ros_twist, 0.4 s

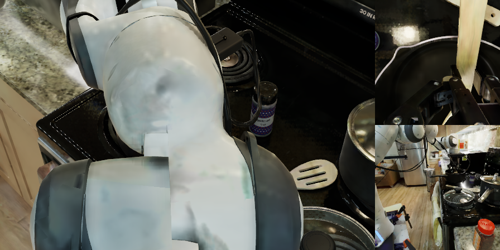R 667 230 94, -13 -22 -97, -88 47 1, 22. Camera 28 8 832, 64 21 -74, 32 -95 0

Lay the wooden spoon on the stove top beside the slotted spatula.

twist: {linear: {x: -0.027, y: -0.053, z: 0.103}, angular: {x: 0.29, y: -0.18, z: -0.11}}
gripper: {position: 0.000}
